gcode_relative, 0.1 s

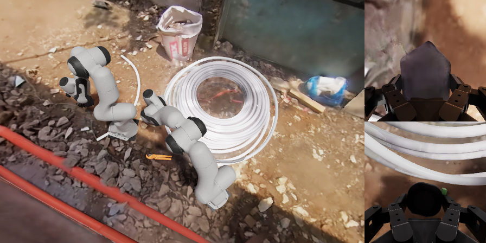R 239 260 179, 8 -5 -100, -51 -86 0, 57. L -19 786 169, 6 1 -100, 96 27 6, 74. Camera -160 -254 1614, 29 20 -93, 58 -81 0

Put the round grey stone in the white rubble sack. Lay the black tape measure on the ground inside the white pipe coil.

T1 G91 G1 X10.7 Y-9.0 Z17.6 A0.6 B0.0 C2.0 S16.5
T2 G91 G1 X25.9 Y-3.9 Z6.4 A0.3 B-0.7 C-2.9 S33.8
